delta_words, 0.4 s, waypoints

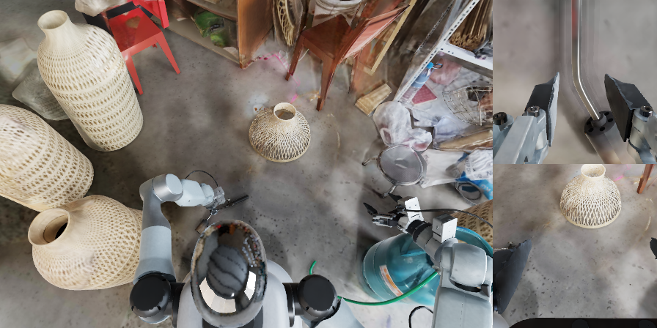R 439 832 285, -30 59 75, 93 2 36, 92. L -166 1489 434, 6 100 3, 45 -1 -89, 36. Camera 1554, 1 90 44, 100 -1 0

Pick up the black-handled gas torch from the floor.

L left 1 down 27 away 4 tipaway 0 close 2
